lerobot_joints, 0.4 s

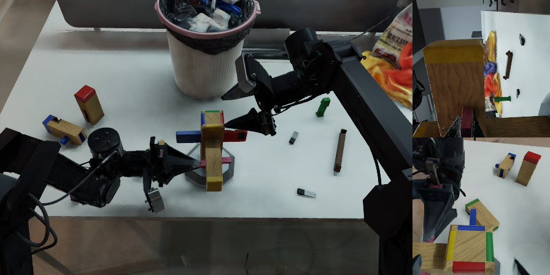R joints 16 125 126 -69 -58 -67, 424 -19 222, -9 86 -50, 100 10 -1, 71. L joints -15 119 47 71 73 93, 350 48 127, 5 -100 1, 1 -1 -100, 7. Camera -2 12 716, 58 2 -81, 6 -100 2
{"right_j1.pos": 16.1, "right_j2.pos": 125.3, "right_j3.pos": 126.3, "right_j4.pos": -69.1, "right_j5.pos": -58.4, "right_j6.pos": -67.4, "right_grip.pos": 80, "left_j1.pos": -14.7, "left_j2.pos": 118.6, "left_j3.pos": 46.8, "left_j4.pos": 71.2, "left_j5.pos": 73.4, "left_j6.pos": 93.1, "left_grip.pos": 8}

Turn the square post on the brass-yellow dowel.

{"right_j1.pos": 17.9, "right_j2.pos": 124.9, "right_j3.pos": 121.1, "right_j4.pos": -62.0, "right_j5.pos": -57.8, "right_j6.pos": -65.2, "right_grip.pos": 82, "left_j1.pos": -14.7, "left_j2.pos": 118.6, "left_j3.pos": 46.8, "left_j4.pos": 71.2, "left_j5.pos": 73.4, "left_j6.pos": 93.1, "left_grip.pos": 0}
